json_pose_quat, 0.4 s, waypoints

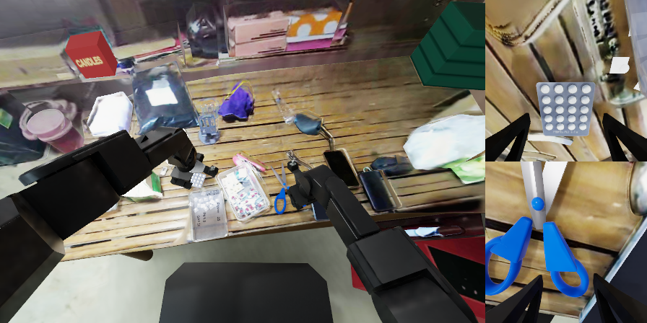R 470 -177 17, 0 1 -100, 43 -90 -1, 54. L 554 197 14, 0 -1 -100, -97 26 0, 79. Base. Camera 219 21 700, 51 0 -86, 1 -100 1
{"right": {"position": [0.470, -0.177, 0.017], "rotation": [0.005, -0.976, -0.218, -0.003], "gripper": 0.054}, "left": {"position": [0.554, 0.197, 0.014], "rotation": [0.003, 0.608, -0.794, 0.002], "gripper": 0.079}, "base": [0.000, 0.000, 0.000]}

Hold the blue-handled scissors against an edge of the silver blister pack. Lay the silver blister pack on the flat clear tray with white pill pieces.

{"right": {"position": [0.470, -0.178, 0.013], "rotation": [0.005, -0.976, -0.218, -0.001], "gripper": 0.055}, "left": {"position": [0.556, 0.197, 0.012], "rotation": [0.002, 0.607, -0.794, 0.002]}}
